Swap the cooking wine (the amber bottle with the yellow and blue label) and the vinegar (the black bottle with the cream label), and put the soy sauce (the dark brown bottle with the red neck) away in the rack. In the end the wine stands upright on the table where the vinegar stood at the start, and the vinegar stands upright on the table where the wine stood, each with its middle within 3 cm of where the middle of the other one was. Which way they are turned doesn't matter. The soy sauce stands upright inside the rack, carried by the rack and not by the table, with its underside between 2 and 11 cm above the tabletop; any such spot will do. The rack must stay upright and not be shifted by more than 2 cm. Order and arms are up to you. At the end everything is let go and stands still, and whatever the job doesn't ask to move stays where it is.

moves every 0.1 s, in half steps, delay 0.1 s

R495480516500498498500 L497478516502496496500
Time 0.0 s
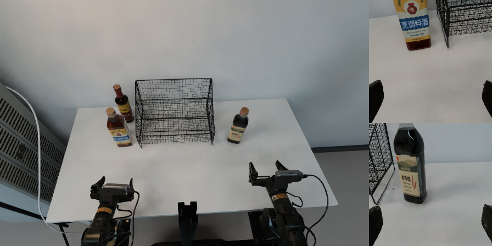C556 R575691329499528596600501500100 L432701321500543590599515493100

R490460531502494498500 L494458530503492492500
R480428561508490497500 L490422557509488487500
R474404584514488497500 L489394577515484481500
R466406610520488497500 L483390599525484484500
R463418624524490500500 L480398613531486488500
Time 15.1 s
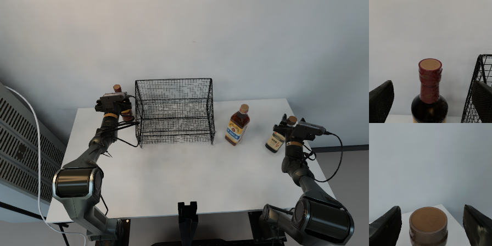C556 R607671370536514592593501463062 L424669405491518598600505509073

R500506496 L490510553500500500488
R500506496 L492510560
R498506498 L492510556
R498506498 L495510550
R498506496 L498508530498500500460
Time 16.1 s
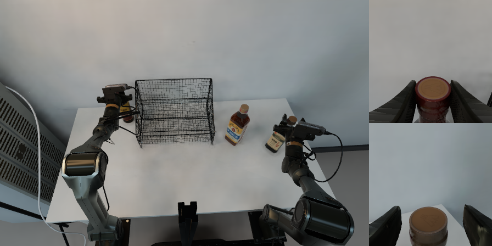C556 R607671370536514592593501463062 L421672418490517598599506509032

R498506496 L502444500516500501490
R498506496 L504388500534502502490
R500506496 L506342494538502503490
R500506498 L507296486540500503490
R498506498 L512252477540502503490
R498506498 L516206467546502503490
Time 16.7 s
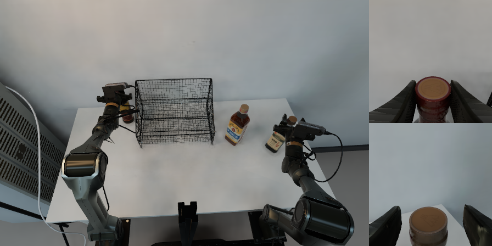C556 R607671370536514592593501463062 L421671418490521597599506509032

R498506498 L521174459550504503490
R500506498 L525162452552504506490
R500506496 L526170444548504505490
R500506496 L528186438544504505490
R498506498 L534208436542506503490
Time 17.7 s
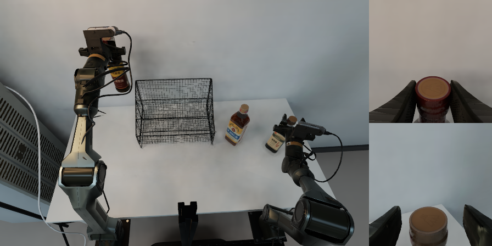C556 R607671370536514592593501463062 L433609415497515599600507502032

R498504498 L620392482534526496490
R498504498 L608396479538522495490
R500504498 L574402475540516495490
R500506498 L548406473545510493490
R500504498 L520408469547506493490
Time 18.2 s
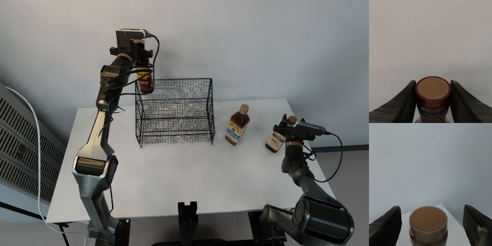C556 R607671370536514592593501463062 L457617420513521597599506485032

R498504498 L504410466547502493490
R500504498 L499412460547500493490
R500506498 L499408458549500491490
R498504498 L499418460551502491490
R498504498 L502430466553504492490
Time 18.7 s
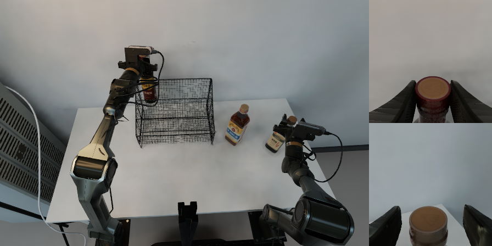C556 R607671370536514592593501463062 L458635422513523596599505486032

R498504498 L504442470551504491490
R500506498 L506448476551504491490
R500506498 L506436478549502491490
R500504498 L505422482551502491490
R498504498 L505402484549502493490
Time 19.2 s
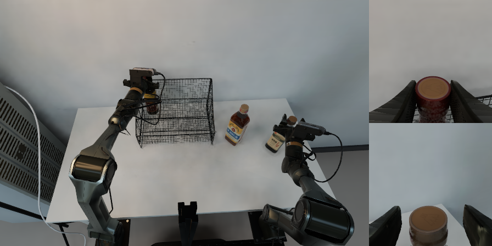C556 R607672370536514592593500463062 L458656421513522597599505485032

R498504498 L507388486549504493490
R500504498 L509396489543504493490
R500504498 L509410493536502495490
R500504498 L506460496520502497490
R498504498 L506508500502502500490
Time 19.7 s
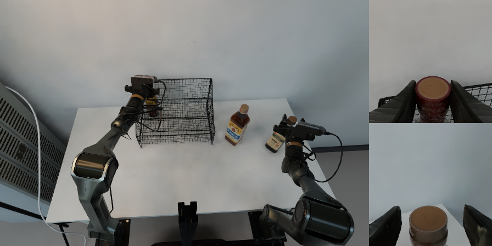C556 R607672370536514592593500463062 L458662421514518597599506485032

R498504498 L506504500
R500504498 L506498500
R500504498 L506496500
L506496500
L506496500
L506496500
L506496500
L506496500
L506496500
L506496500
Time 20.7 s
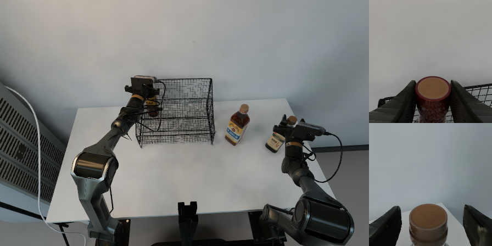C556 R607672370536514592593500463062 L458662421514518597599506485032

L504498498
L504498498
L504498498
L504498498
L504498498
L504498498
L504498498
R500500500500500500460 L504498498502500500531
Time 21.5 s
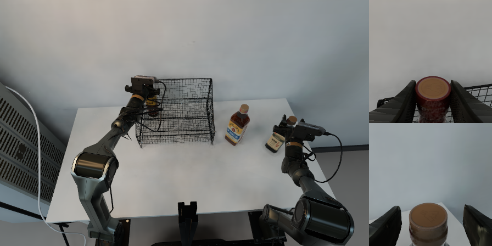C556 R607672369536515592593500463062 L458662421514517598599506485032

R500498500500500500460 L502498498502500500531
R500498500500500500460 L502498498502500502525
R500500500500500500468 L496504500498500502506
R500500500500500500468 L494508500
R500500500500500500468 L494508500
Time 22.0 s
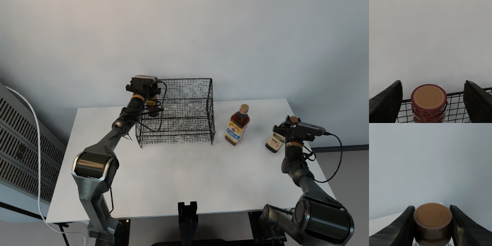C556 R606672369536515592593500463033 L459660421515514598599506484061

L494508500
R500458502510500497490 L486508465
R502416504523500492490 L481506429
R490398499521496493490 L469500392494498500500
R480380497523494494490 L463488375
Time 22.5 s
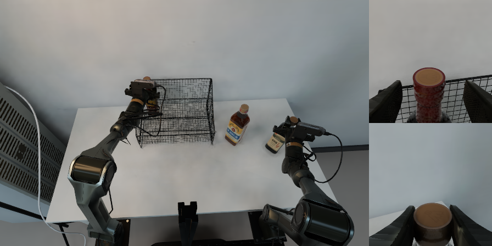C556 R606672369536516592593500464033 L458662414515517597598506484061

R443386484524484494490 L445486368500492500500
R408400474527474492490 L433490367500490500500
R368418461524460494490 L411498374500482502500
R351434452522452498490 L394502380500476502500
R347442447520446499490 L384506386502470502500
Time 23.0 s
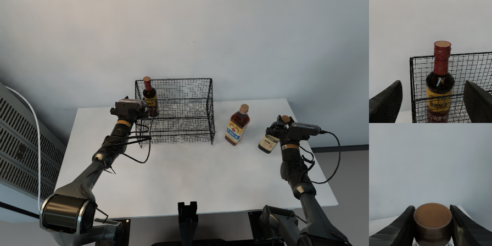C556 R591664363520514597598500480033 L447660388510516598599505489061

R349442447520444499490 L377508389502466500500
R351438458522442502490 L373510389502462500500
R350436466522442504490 L373512389500460500500
R345432477524442506490 L374516387498456500500
R341430483523442510490 L376520387496452500500
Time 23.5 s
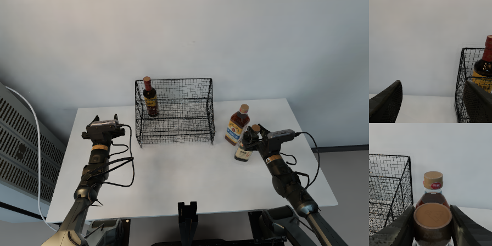C556 R561665354480516597598500520033 L422659365486511598599506514061

R336426491523444510490 L380524387496450500500
R330418494525446514490 L383526390496448500500
R326414494525450516490 L387526394496446498500
R322412494525452518490 L395524398494448498500
R324412496523458518490 L414522416494456498500
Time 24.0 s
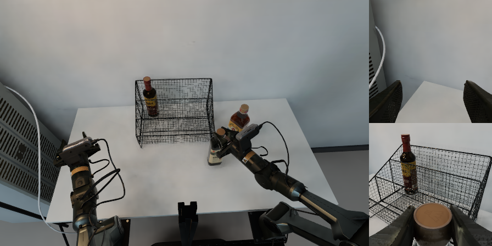C556 R528666351444518581582500557033 L397660343452509587588505547061

R324412496521462519490 L431522429494462498500
R324412496521466521490 L459520457494478498500
R324412494520468523490 L482518477494488498500
R324410494518472523490 L493516487494494496500
R326408492516474525490 L497516492494496498500
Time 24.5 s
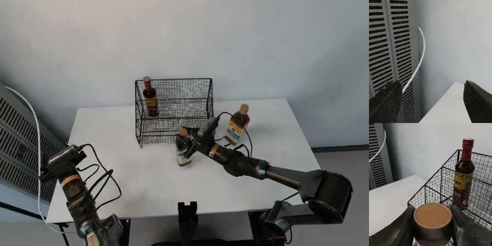C556 R493665350425518563564500577033 L386660333436508577577505563061

R326406490516476525490 L499516492494498498500
R326408490514478523490 L498516494494498498500
R328408488512480523490 L500514494
R329408486512482523490 L500514494
R334404500512486525490 L500514494
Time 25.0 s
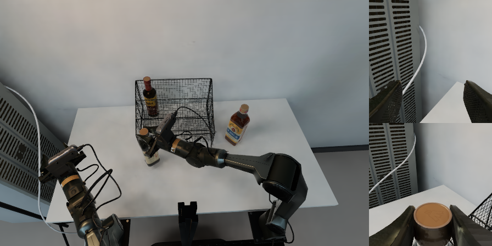C556 R457664349415517550551501586033 L386661332436508576577506564061

R338400519512490525490 L500514494
R369396563512500525490 L500514494
R397392599510508525490 L500514494
R440394620512514523490 L500512496
R473398628512516523490 L500510496
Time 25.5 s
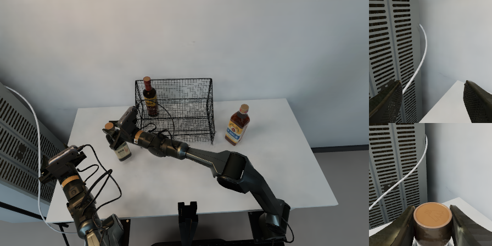C556 R425665359413517547548501588033 L386661332436509576576506564061

R495416598512514523490 L498506498
R504432562512510523490 L498506498
R504442524512504523490 L498506498
R500440498512500523490 L498506498
R495470490509498515490 L498506498
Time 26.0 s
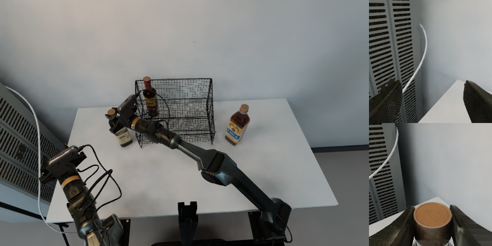C556 R423672378418518555555500583033 L386661332436509576576506564061

R489520489502498502490 L498506498
R491514489500498502538 L498506498
R491506489500498502538 L498506498
R491506489500498502531 L498506498
R493500491502498502511 L500506498
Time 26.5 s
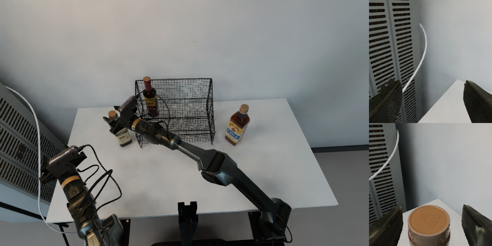C556 R423673378418516555555500583064 L386662332436509576577506564061

R493498491 L500504498
R493500491
R493500491
R493500491
R493500491
R493500491
R493500491
